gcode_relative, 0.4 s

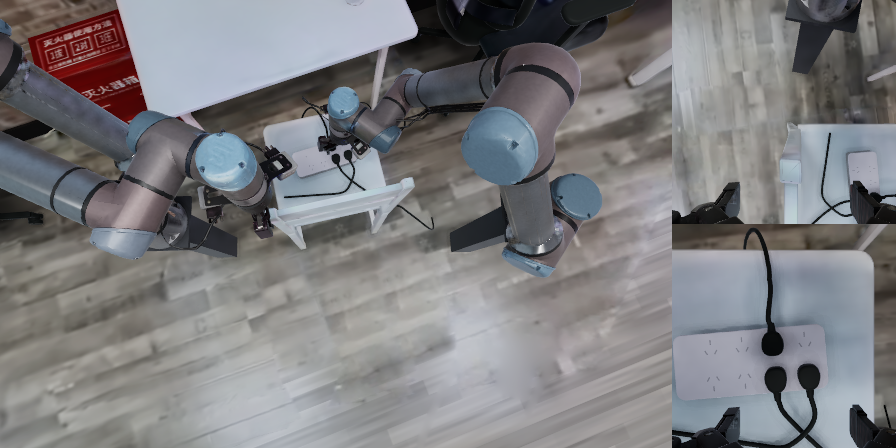R 246 4 590, 0 0 -100, 20 -98 0, 88. L -20 185 932, 0 0 -100, 98 19 0, 87. Camera -204 28 1739, 17 0 -98, -2 -100 -1

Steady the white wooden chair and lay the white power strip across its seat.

T1 G91 G1 X-0.1 Y0.2 Z0.6
T2 G91 G1 X0.1 Y0.2 Z-1.7 A0.0 B0.0 C0.0 S87.5
